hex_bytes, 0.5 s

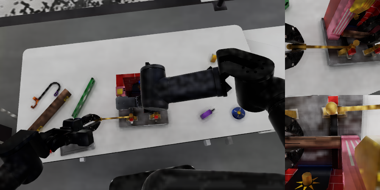R 26 875 294, -2 96 28, -6 -28 96, 20. L -199 852 210, 46 75 47, 7 50 -86, 14. Camera 925, 0 93 36, 100 0 0

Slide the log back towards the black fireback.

8087FA80D800800800FFF84E803828800800800FFF
